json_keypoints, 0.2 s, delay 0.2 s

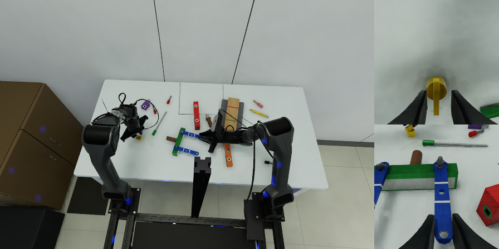R 304 -23 48, 22 86 -46, 97 -26 -1, 18. L 306 299 42, 0 -1 -100, 80 -60 1, 24. Camera -179 21 1016, 49 3 -87, 4 -100 -1
{"right": {"points": [277.3, -125.8, 102.9, 286.0, -17.7, 48.1, 322.4, -27.3, 47.9]}, "left": {"points": [305.9, 299.2, 161.6, 324.0, 285.2, 41.7, 288.7, 311.9, 41.4]}}

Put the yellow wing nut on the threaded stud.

{"right": {"points": [277.5, -125.6, 103.1, 294.7, -19.8, 48.2, 314.0, -24.9, 48.0]}, "left": {"points": [302.5, 299.0, 155.2, 321.0, 285.2, 35.4, 285.6, 311.9, 35.1]}}
